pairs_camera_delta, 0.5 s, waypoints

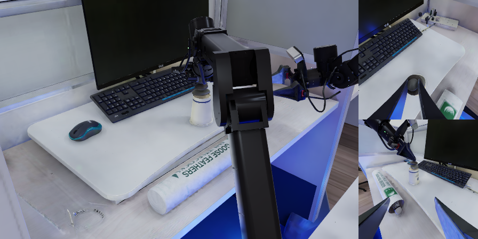R 275 -99 1007, -98 18 3, -6 -50 87, 87. L 65 -116 973, 0 22 98, 100 0 0, 21. Camera 516, 0 -87 -49

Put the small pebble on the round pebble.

R: position x=+0 y=+0 z=+0 grip=+1 | L: position x=+0 y=+1 z=+1 rotation rx=+0.1 ry=+0.0 rz=+0.0 grip=+12
